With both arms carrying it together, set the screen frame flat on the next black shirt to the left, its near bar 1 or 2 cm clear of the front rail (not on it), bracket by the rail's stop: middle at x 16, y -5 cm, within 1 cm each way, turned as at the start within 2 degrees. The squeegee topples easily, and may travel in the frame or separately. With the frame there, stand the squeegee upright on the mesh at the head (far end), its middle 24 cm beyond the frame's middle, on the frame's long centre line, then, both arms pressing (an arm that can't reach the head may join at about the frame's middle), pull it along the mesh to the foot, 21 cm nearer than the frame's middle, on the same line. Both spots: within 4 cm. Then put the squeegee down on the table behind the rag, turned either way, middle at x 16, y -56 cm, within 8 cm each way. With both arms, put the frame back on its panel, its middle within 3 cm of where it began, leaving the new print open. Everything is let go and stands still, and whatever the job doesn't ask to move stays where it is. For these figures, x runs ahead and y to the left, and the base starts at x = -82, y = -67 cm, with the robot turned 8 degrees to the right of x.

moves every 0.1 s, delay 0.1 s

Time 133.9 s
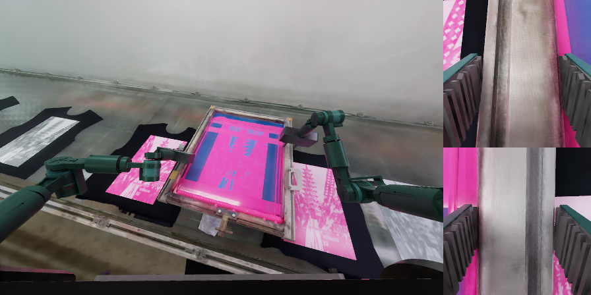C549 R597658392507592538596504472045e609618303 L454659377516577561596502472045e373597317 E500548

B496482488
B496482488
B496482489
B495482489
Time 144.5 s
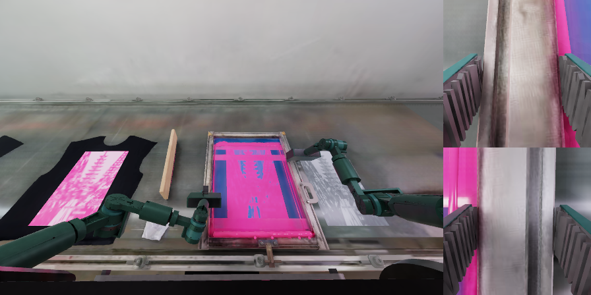C548 R609699400495592538600505501045e620627301 L477698345497577564600503501045e411624299 E500548

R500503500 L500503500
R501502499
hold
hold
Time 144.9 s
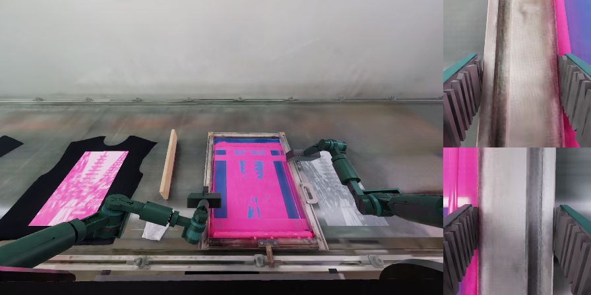C548 R609699400495592538600505501045e619627301 L477699345497577564600503501045e411624299 E500548

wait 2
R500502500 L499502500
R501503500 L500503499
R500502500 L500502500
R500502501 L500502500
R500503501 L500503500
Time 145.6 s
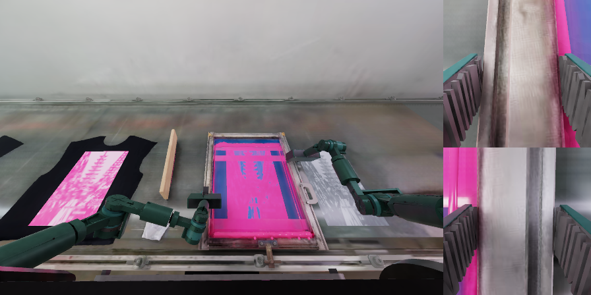C548 R609701400495592538600505501045e619627301 L477700345497577564600503501045e411624298 E500548

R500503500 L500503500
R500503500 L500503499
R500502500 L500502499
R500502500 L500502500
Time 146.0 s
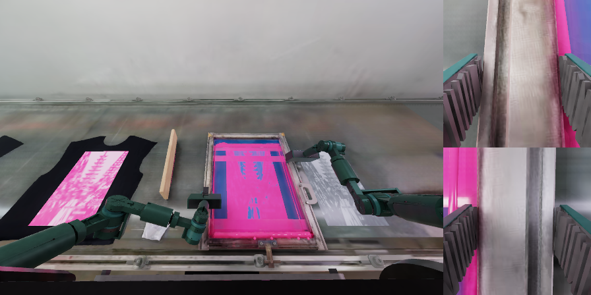C548 R609702400495592538600505501045e619627301 L477701345497577563600503501045e411624298 E500548

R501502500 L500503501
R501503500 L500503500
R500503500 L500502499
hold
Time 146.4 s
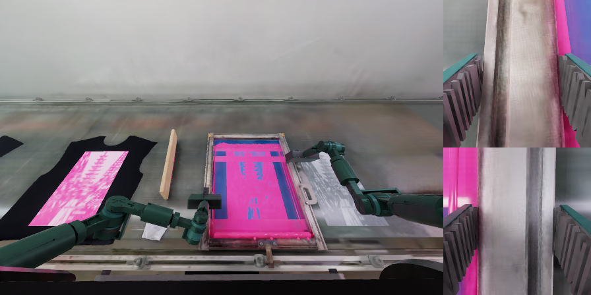C548 R609703400495592538600505501045e619627301 L477702345497577563600503501045e412624297 E500548

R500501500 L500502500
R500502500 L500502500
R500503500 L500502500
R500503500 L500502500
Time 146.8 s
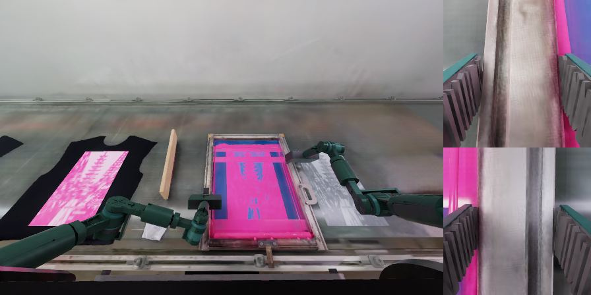C548 R609703400495592538600505501045e619627301 L477703344497577563600503501045e412625297 E500548

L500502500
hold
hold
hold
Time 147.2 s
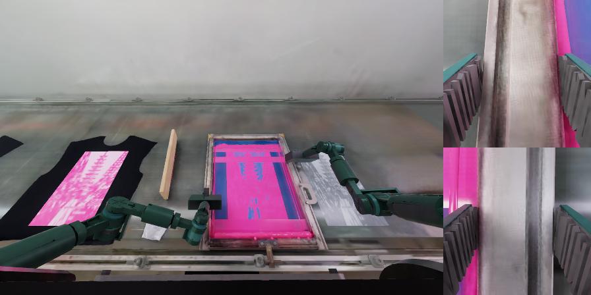C548 R609703400495592538600505501045e618627302 L477703345497577563600502501045e412625297 E500548

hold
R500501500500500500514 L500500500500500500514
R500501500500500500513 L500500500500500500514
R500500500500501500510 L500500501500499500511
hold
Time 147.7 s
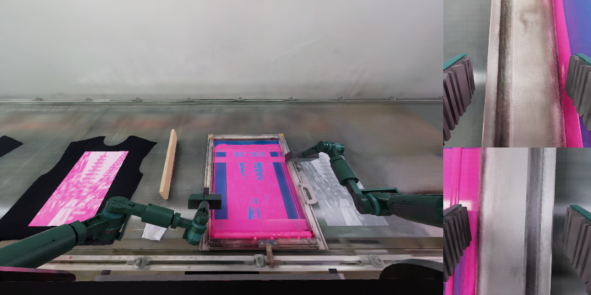C548 R609703401495592539600504504057e618627302 L476703345497577564600504501058e412625297 E500548

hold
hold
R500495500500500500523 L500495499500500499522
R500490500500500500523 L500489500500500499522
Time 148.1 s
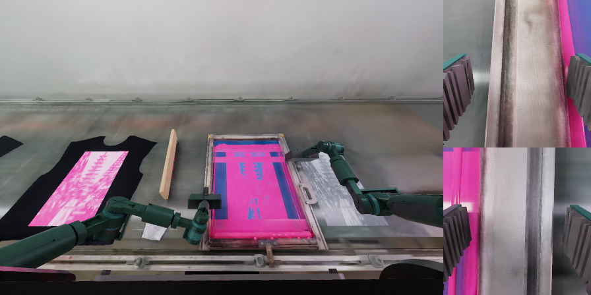C548 R609702401495592539600504503066e619626302 L477702345497577564600503501066e412624298 E500548

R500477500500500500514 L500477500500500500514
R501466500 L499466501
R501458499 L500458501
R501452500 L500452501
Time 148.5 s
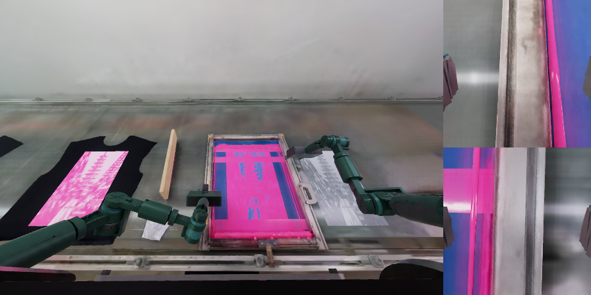C548 R609689401495592539600504503080e621626302 L477688345497577564600503501080e410622301 E500548

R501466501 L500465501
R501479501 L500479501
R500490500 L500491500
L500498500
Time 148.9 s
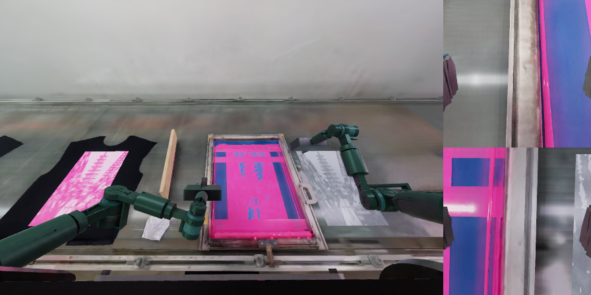C548 R609678401495592539600504503080e623624304 L477678345497576564600503501080e410619305 E500548

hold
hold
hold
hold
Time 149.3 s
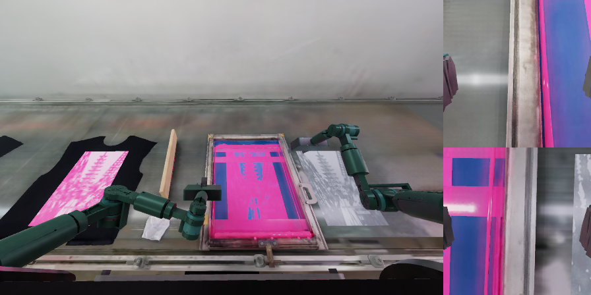C548 R609677401495592539600504503080e623624304 L477678345497576564600503501080e410619305 E500548

hold
hold
hold
hold
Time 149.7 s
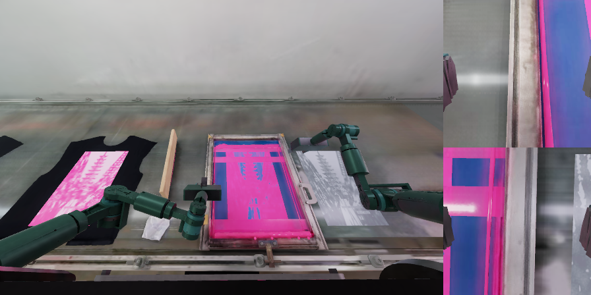C548 R609677401495592539600504503080e623624304 L477678345497576564600503501080e410619305 E500548

hold
hold
hold
hold
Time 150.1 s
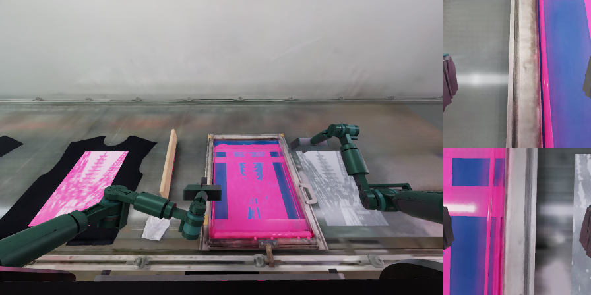C548 R609677401495592539600504503080e623624304 L477678345497577564600503501080e410619305 E500548

done
